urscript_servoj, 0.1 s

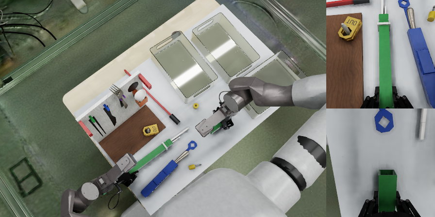R joints 4 78 -52 -108 -2 25 42, 214 -340 19, -1 10 -99, 100 -7 -2, 30. L joints -8 32 44 -91 12 15 -56, 289 29 19, -4 -64 -76, -100 5 1, 23. Camera 109 34 1206, 23 -20 -95, -64 -77 0
servoj([0.0687, 1.3566, -0.9140, -1.8904, -0.0357, 0.4387, 0.7314]) # right
rq_move(147) # right
servoj([-0.1415, 0.5572, 0.7616, -1.5900, 0.2033, 0.2653, -0.9754]) # left
rq_move(172) # left

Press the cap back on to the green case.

servoj([0.1542, 1.2800, -0.8993, -1.8213, -0.0944, 0.4204, 0.8392]) # right
rq_move(254) # right
rq_move(255) # left
